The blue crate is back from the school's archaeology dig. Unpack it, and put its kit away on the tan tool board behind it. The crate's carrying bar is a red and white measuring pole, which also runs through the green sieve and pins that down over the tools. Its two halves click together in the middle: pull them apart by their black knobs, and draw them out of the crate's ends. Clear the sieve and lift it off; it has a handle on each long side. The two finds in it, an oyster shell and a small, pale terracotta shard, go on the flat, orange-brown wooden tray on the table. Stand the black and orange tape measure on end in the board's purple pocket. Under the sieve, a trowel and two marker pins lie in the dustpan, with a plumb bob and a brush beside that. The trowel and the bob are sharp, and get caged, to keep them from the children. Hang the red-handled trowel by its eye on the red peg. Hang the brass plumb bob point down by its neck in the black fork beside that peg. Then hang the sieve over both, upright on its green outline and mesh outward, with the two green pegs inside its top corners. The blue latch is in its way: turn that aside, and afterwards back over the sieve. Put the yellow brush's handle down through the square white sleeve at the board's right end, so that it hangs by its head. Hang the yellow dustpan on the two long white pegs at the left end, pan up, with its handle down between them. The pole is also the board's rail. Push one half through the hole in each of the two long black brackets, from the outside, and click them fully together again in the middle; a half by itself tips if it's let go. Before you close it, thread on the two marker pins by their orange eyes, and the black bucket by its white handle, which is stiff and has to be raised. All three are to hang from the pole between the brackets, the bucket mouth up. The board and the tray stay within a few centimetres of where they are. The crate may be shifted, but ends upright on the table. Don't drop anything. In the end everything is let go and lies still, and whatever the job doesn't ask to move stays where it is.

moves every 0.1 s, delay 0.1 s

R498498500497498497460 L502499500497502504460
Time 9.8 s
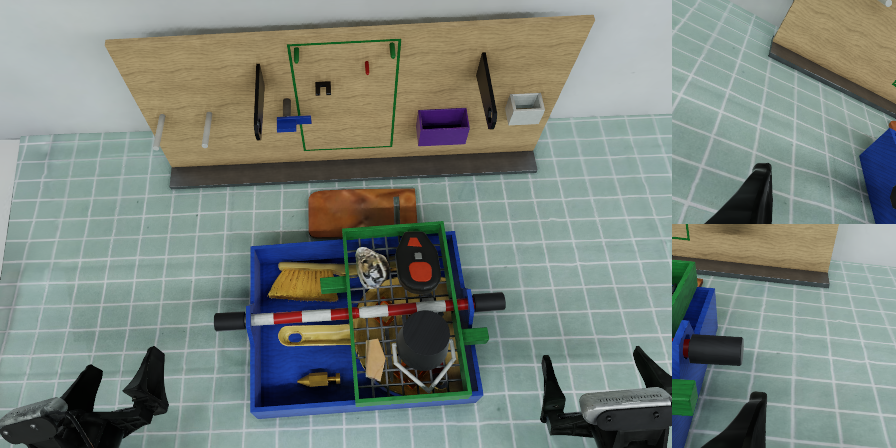C563 R572677295497536593599491507101 L430677294507530595589454508101

R496496499494495494460 L504497499495505507460
R491490501484487485464 L510493499487513517464
R488485503477481478483 L514488500482520525483
R486484509473475472493 L517487504479527533494
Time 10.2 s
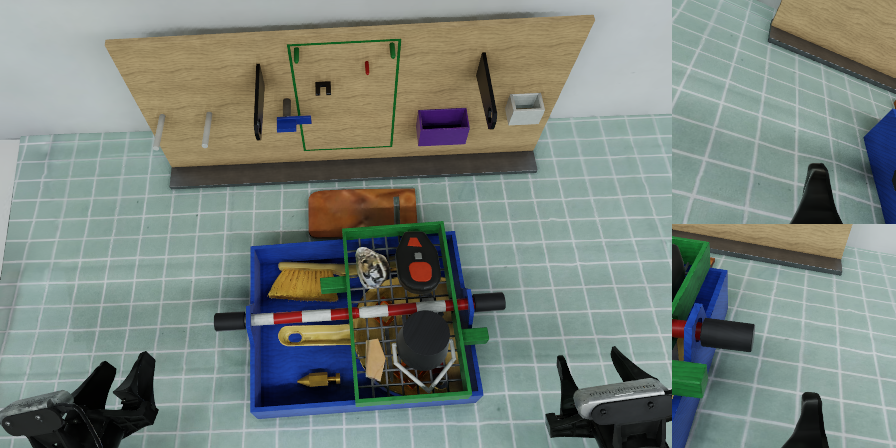C563 R570676295493547588597484516054 L431677294511539591593464505054

R485485514472471469500 L517488507478530536500
R484491520472468469500 L518491511478533536500
R482494523472465470500 L518493513479535535500
R479501526471464473500 L520498516479538532500
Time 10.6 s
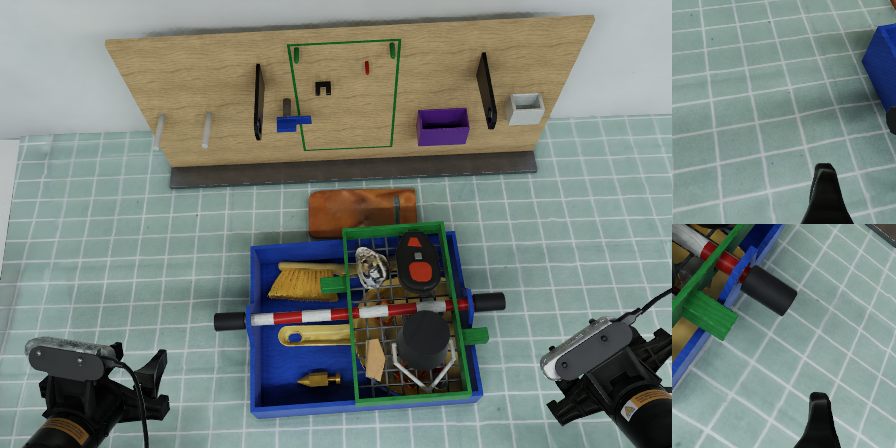C563 R565671300489575566577465553050 L437673296518566573597500476051

R477506528471463474500 L523500517479539530500
R476514530471462474500 L526505519479542528500
R475519530472460475500 L526508519479542528500
R475527528472461477500 L526514520479544527500
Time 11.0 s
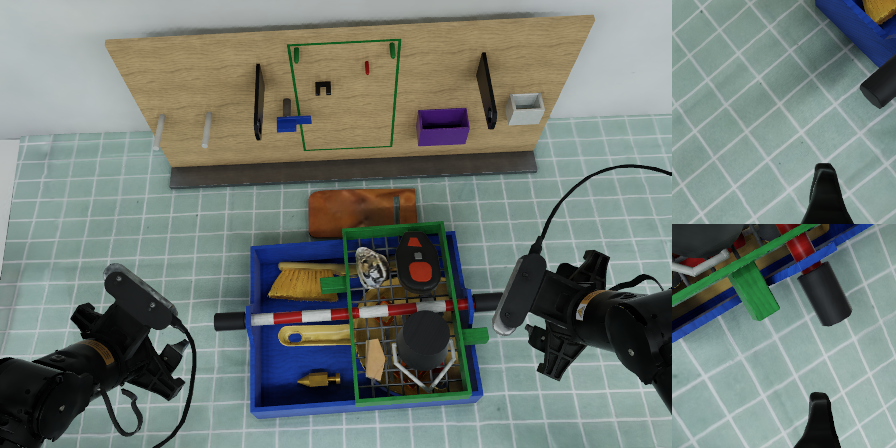C563 R556674310492594533537472589050 L444673302518587545574518435051

R475534526471461478500 L526518520478544526500
R484533516478473485500 L527523518478544524500
R493532507485485490500 L527528516478544523500
R500520500492494495500 L518529510482531516500
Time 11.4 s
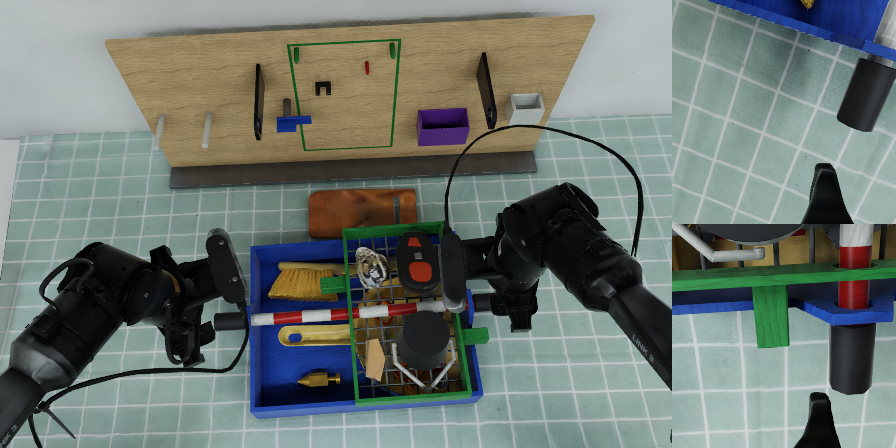C563 R548685318505600504497496600050 L452679309507599514529512405051

R502509500497498497500 L509530504486518511500
R501502500 L503520500492507506500
L501509499496503503500
L501502500
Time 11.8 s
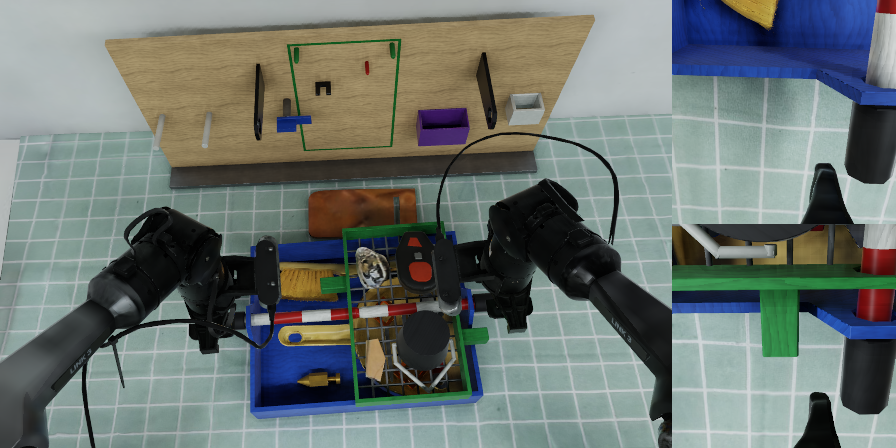C563 R548688318507600500495500600050 L455688311497600500508500400051

hold
hold
hold
hold
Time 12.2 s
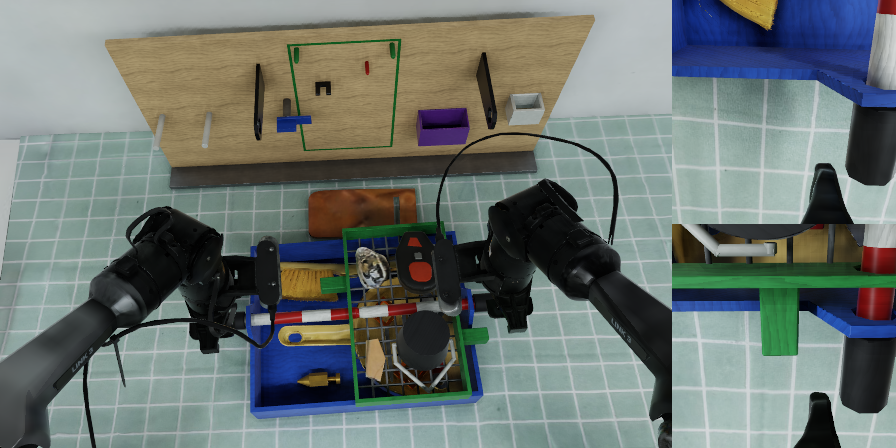C563 R548688318508600500495500600050 L455688311497600500508500400051

hold
hold
hold
hold
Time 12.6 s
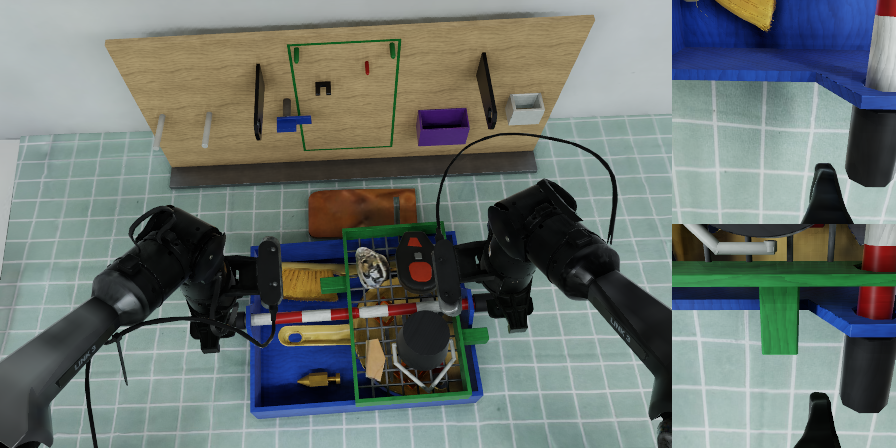C563 R548688318508600500494500600050 L456688311497600499507500400051

hold
R500508500 L500508499
R500516500 L501516499
R499522500 L501522500
R499525500 L501525500
R499521500 L501521501
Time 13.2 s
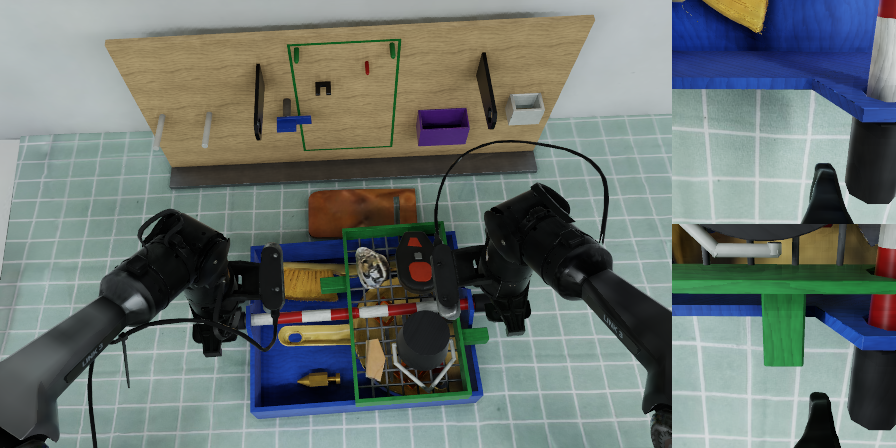C563 R549692317509600499494502600050 L456691310496600498507498400051

R500517501 L500517500
R500510500 L500510500
R500506500 L500506500
R500504499 L500503500
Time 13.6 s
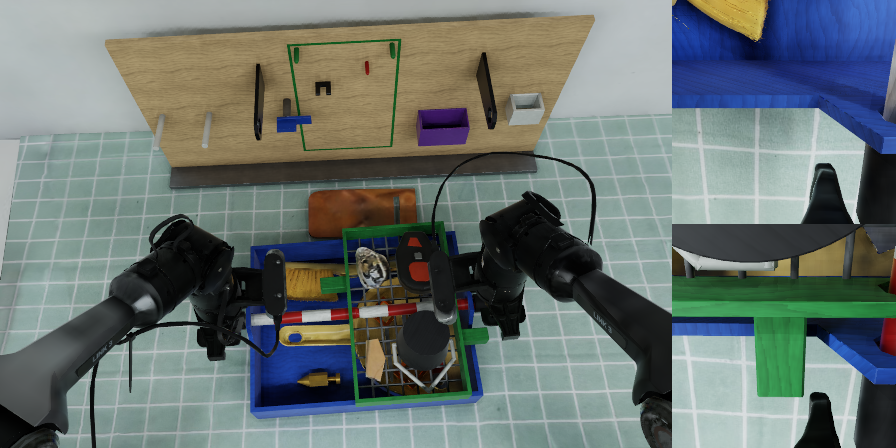C563 R548697317509600499494502600050 L456696310496600498506498400051

R500503499 L500503500
R500503499 L500503499
R501503499 L500503499
R501503499 L500503500
R501503499 L499503500
R500503499 L499502500
R500503499 L499502499
R500502499 L499502499
R500502499 L499502500
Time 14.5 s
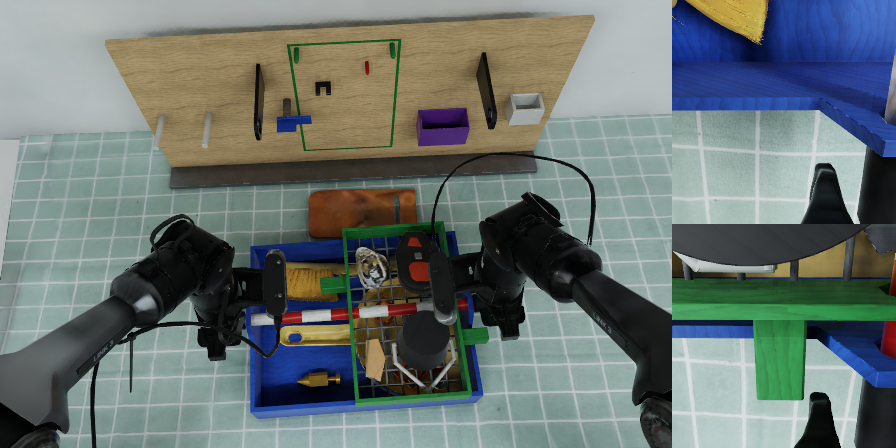C563 R548697317509600499494501600050 L456697311496600498506499400051

R500502499 L499503500
R501502499 L499502500
R501502499 L499502499
L499502500
L499502500
L499502499
L499502499
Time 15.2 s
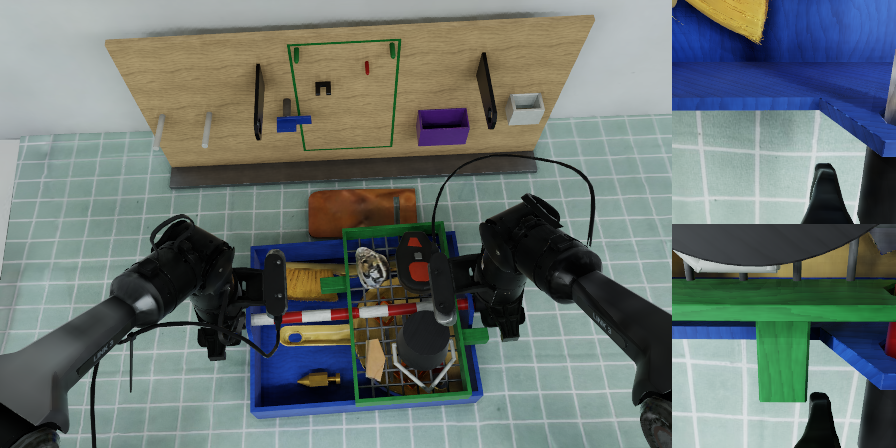C563 R548698317509600499494501600050 L456697311496600498506499400051

L499502500
L499502500
L499502499
L499502499
L499502500
L499503500
R500500500500500500460 L499502499501500500460
R500500500500500500460 L499502499501500500460
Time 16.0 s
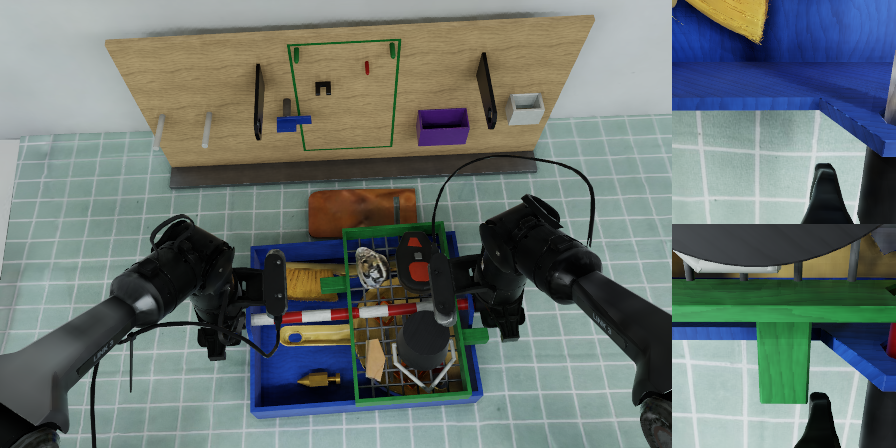C563 R548698317509600499494501600043 L456697311496600498506499400043

R500500500500500500465 L499502499500500500464
R500500500500500500477 L500502500500499499477
R500500500500500500477 L500502499500499499477
R500500500500500500477 L500502500501499499477
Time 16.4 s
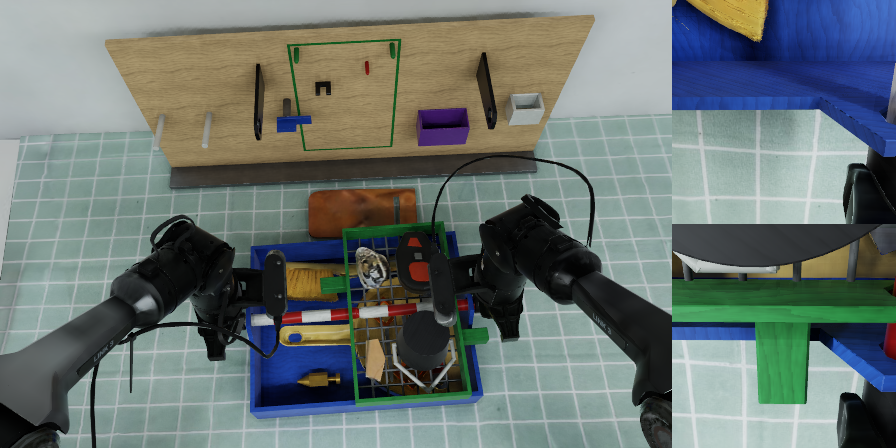C563 R548698317509600500494501600024 L456697311496600499505499400023

R506500500 L493502499
R513499501 L486502499
R522499501 L477501498
R530499501 L468501497
R542499502 L456500495
R546498503 L452500495499499501490
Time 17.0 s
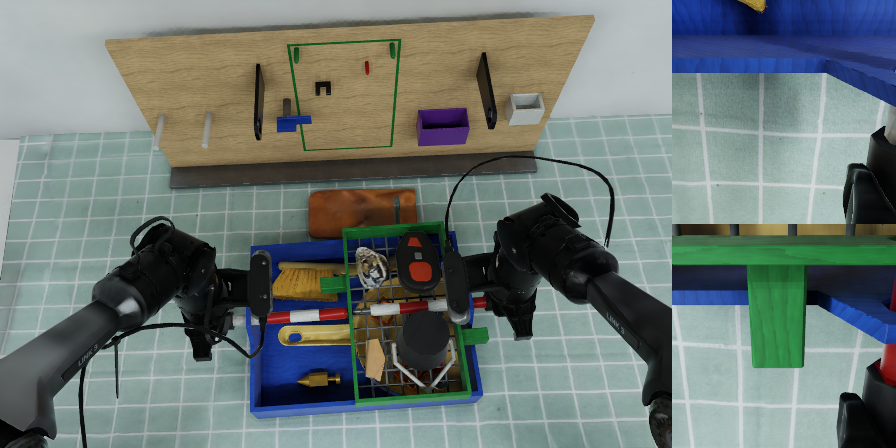C563 R554698318508600500495501600024 L450697311497600499506499400024

R550498503 L449499496
R551497503 L448498496
R552497504 L447497496
R551496504 L447497496
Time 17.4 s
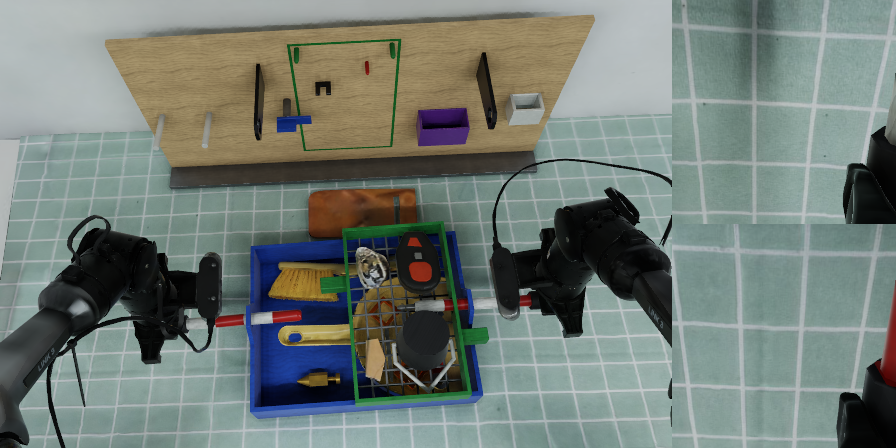C563 R570698318508600498496502600024 L433697309496600497506498400024

R551496504 L448497496502501501490
R551496505 L448498496
R551496506501498499490 L461511497
R550496507 L473523498
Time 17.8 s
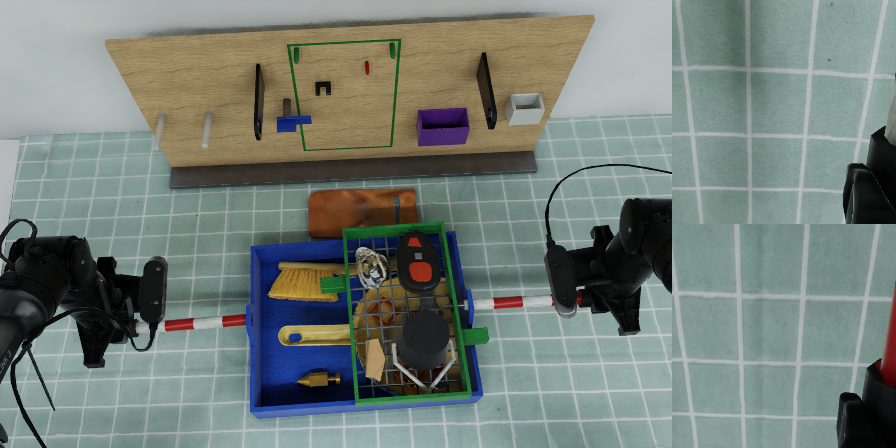C563 R587698319508600498496502600024 L416696308496600497506497400024

R537510506 L486538500
R525524505 L493548500
R513537505 L497540500
R507545503 L498529501
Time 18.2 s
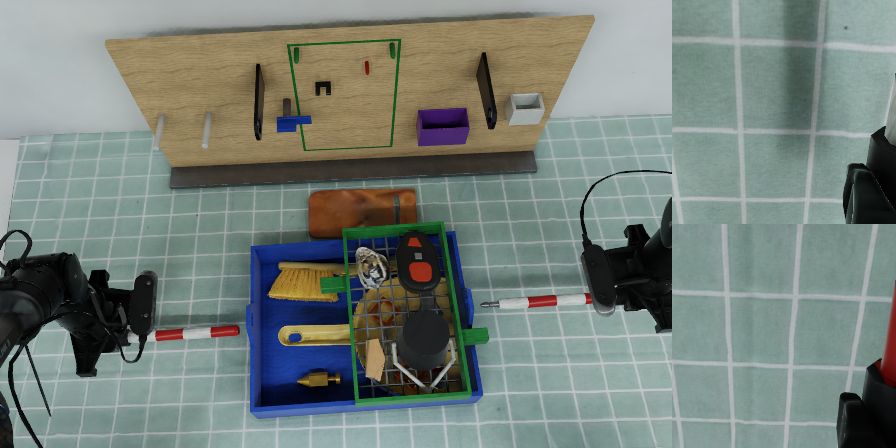C563 R598702320508600499495502600024 L412707308496600498505498400024

R504538501 L498515501
R503527501 L499508499
R503513501 L499504498
R502506500 L499503497
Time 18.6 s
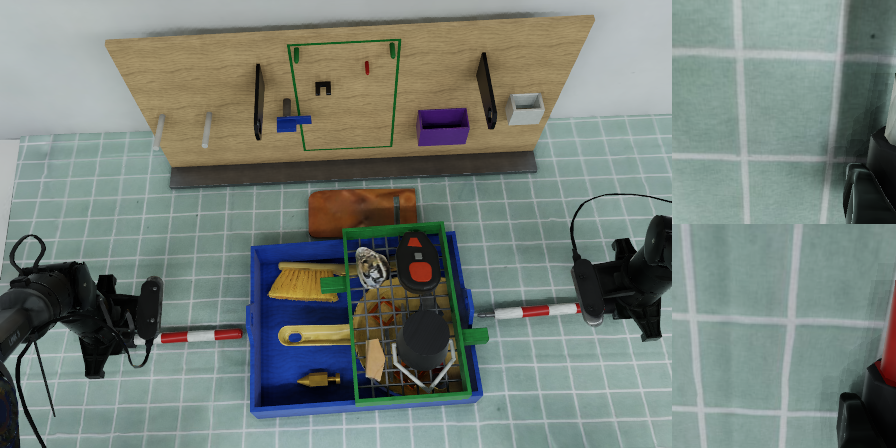C563 R598713321508600500493501600024 L412712309496600499504499400024

R502502499 L499503497
R502501499 L499502497
R502501498 L499502497
R502501498 L499502497
R502501499 L499502497
R502501498 L499502497
R502501498 L499502497
R502501499 L499502497
R502501498 L499502497
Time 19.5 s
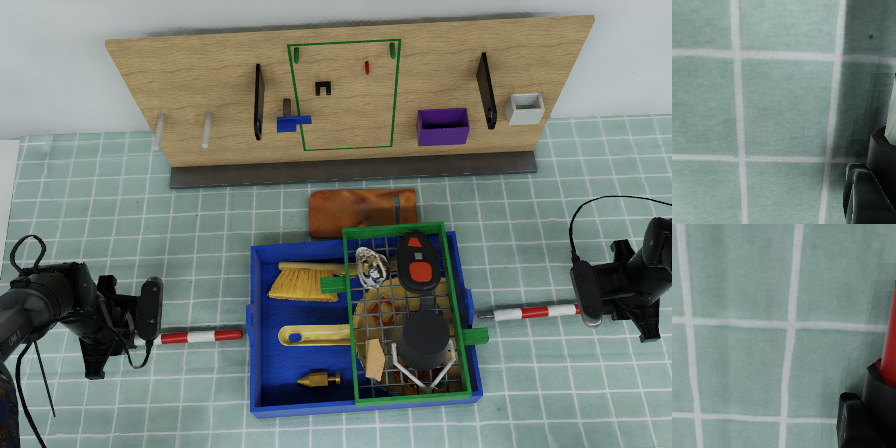C563 R598714321508600500493501600024 L412713308496600499504499400024

R502501498 L499502498
R502501498
R502501498
R502501498
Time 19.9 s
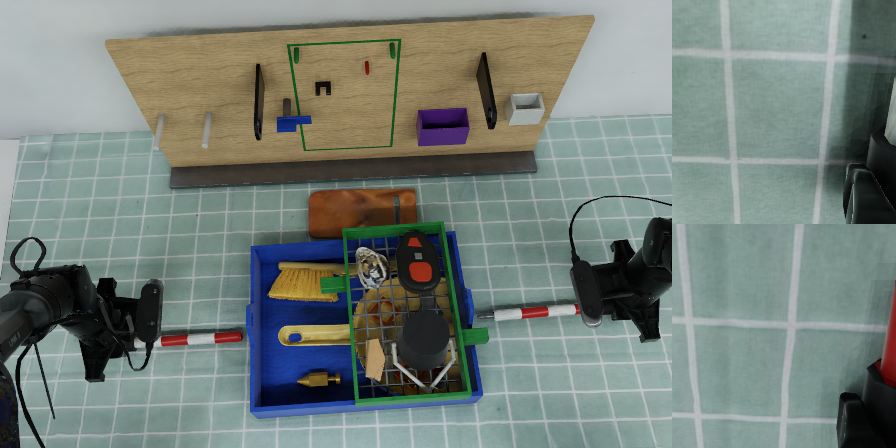C563 R599714321508600500493501600024 L412713308496600499504499400024

R501501499
hold
hold
hold
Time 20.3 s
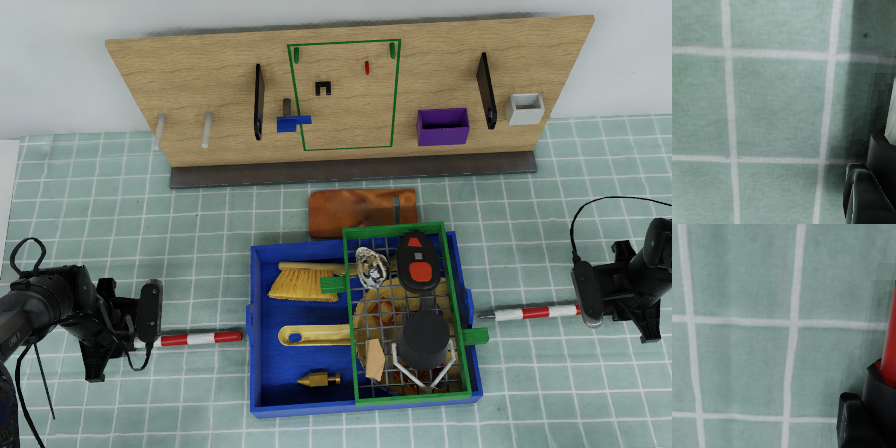C563 R599714321508600500494501600024 L412713308496600499505499400024

hold
R500500500501500500523 L500500500500500501523
R500500500501500500523 L500500500499500501523
R500500500500501500518 L500500500499500500519
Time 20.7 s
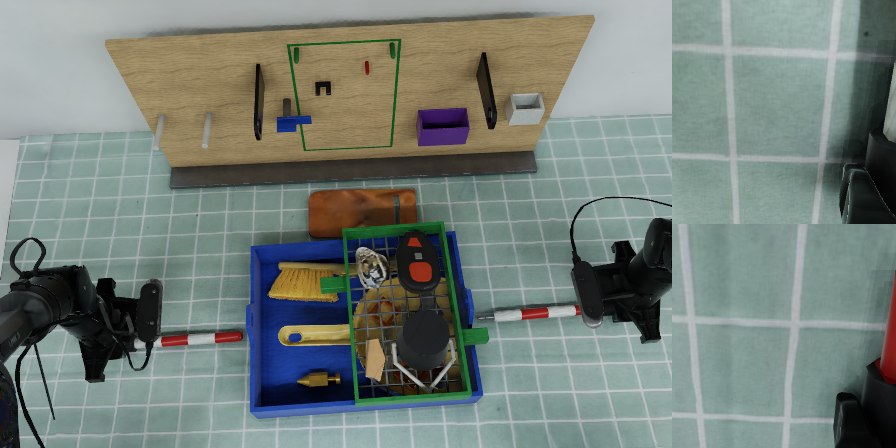C563 R599715321508600499494501600035 L411713308496600499506499400035

hold
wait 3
L501499502
L501499502
R500480501 L501480501
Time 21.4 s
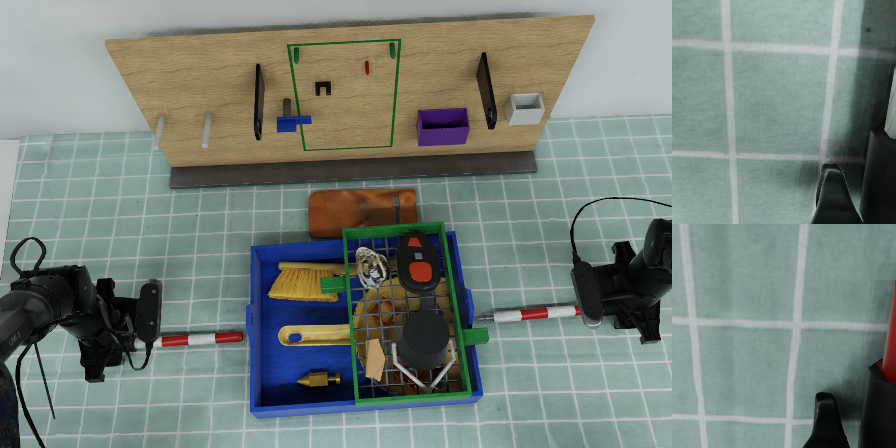C563 R599715321508600499494501600045 L411713308495600499506499400045

R500461500 L501461500
R483453504504503502540 L510457501502488496540
R466453506507506504540 L519462502503476492540
R444461506509510509530 L530474504503462487540
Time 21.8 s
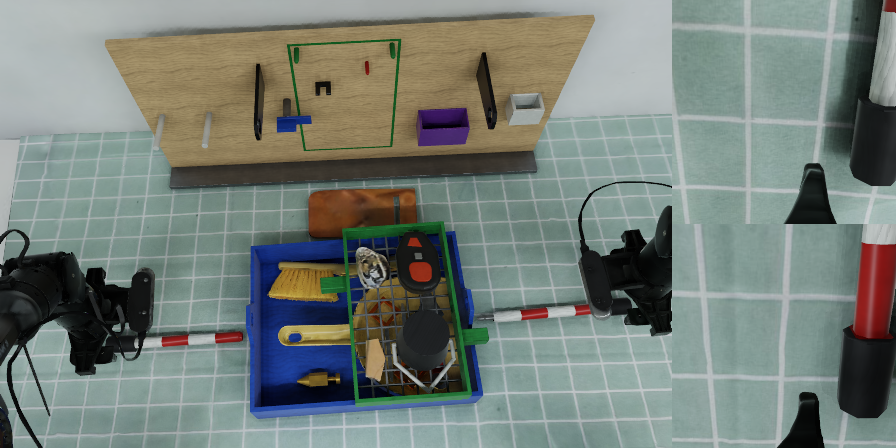C563 R599706322509600501495500600059 L411705308495600499507499400059

R429466506511513512511 L537480506503454483521
R422469501510515516500 L542481508501450481508
R421471494509515518500 L543480509500449480500
R422471486506515519500 L543478510498449479500
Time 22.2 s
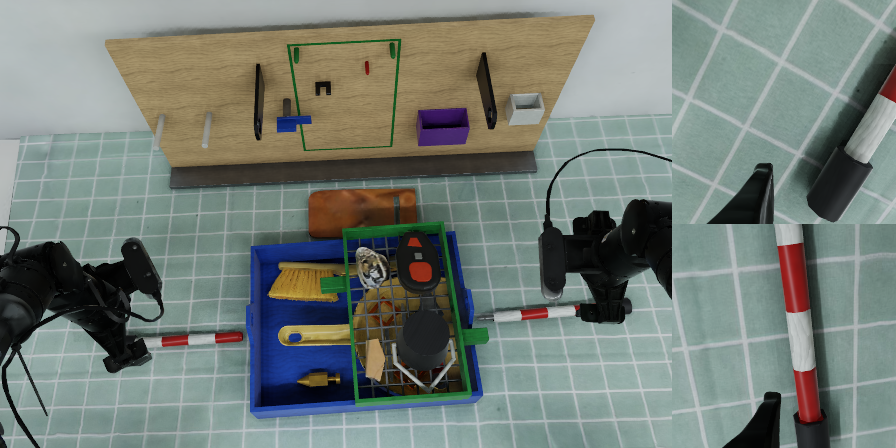C563 R576693325499599514509486599089 L422698310512599503557496418099

R424471480505514520500 L543476510497450478500
R426471473502514522500 L543474511494451476500
R428471469501513523500 L543472511493452475500
R432470463498512524500 L543470511490454474500
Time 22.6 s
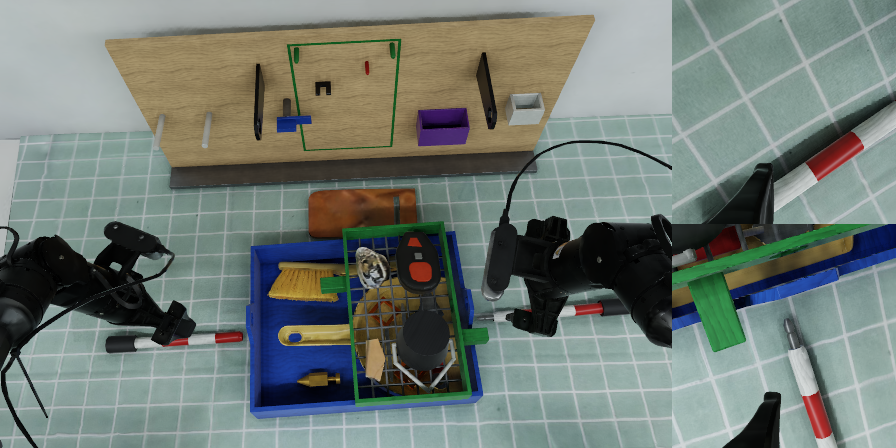C563 R552684319481596522527483595089 L435693313530595510589476460099

R435470458496511524500 L542468510489455474500
R444476458494509522500 L541465510487457473500
R452482460493507520500 L540463509485458472500
R468499475495505513500 L539460509483460471500
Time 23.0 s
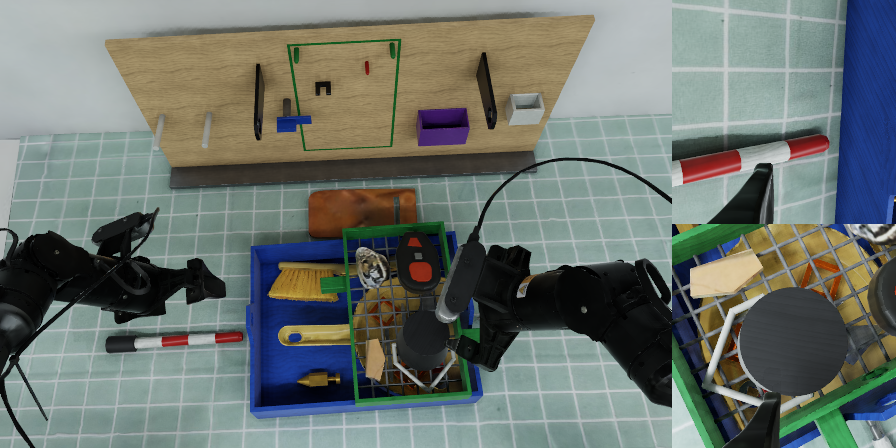C563 R532675307462590522540494591089 L448684316547586518586451512099

R480512490497503508500 L539459508481462470500
R490512499500502504500 L537456507480464469500
R494506501 L536455506479466468500
R496501500 L534452505477468467500
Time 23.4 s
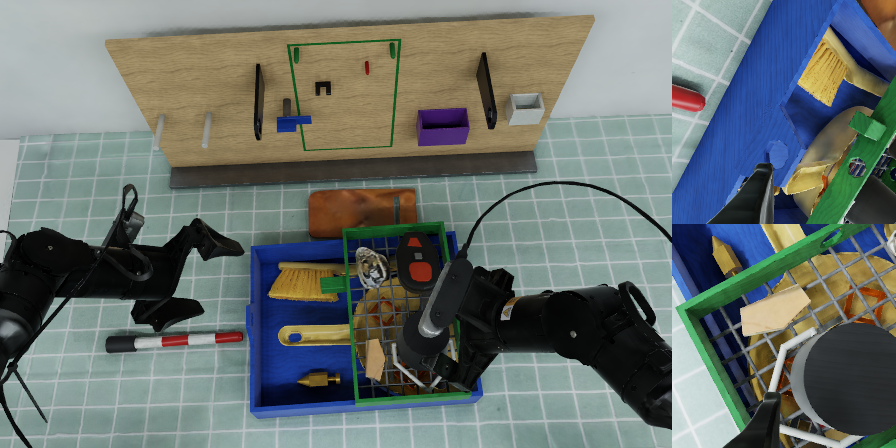C563 R527678303456587521544501590089 L459673320562574525553436556099

R497500499 L533451504475470466500
R497500499 L532449503474473466500
R497501499 L531447501473475465500
R497500499 L528446500472478465500
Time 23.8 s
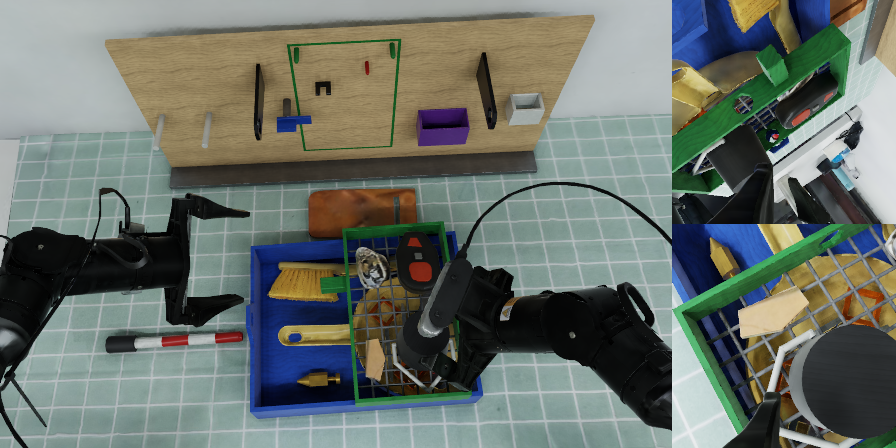C563 R527678303456587521545501589089 L468660322576558531506446584099

R497500499 L525446498472481465500
R497500499 L519456497478487473500
R497500499 L514466496485492480500
R497500499 L509477496493497489500
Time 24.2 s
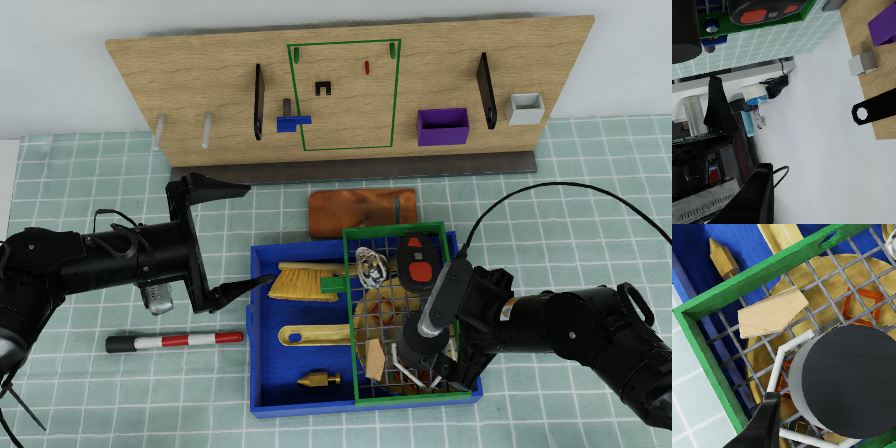C563 R526678303456587521545501589089 L475647323584541535473476593099

R498501499 L506484496498499494500
R498501499 L505488496500501496500
L504490496501501497500
L504490497501501497500
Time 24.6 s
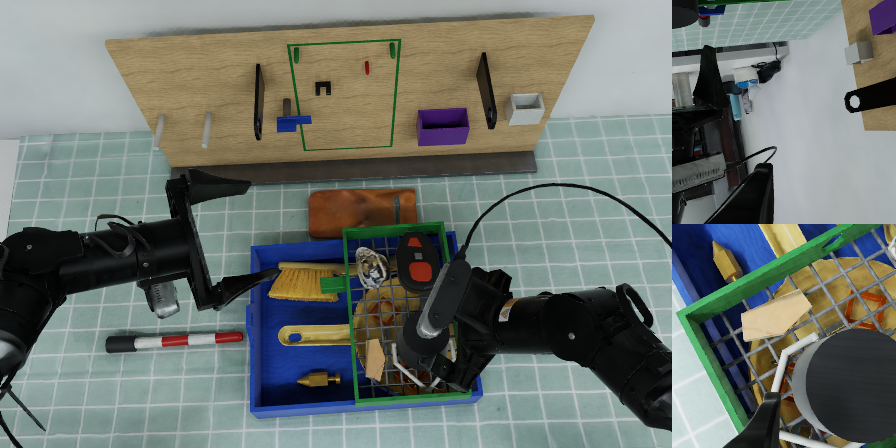C563 R526678303455587521544501590089 L476645323585538535469482593099

L503491497
L503491497
L503491496
L503491497
L503491497
L503491497
L503491497
L503491497
L503492497
L502494498
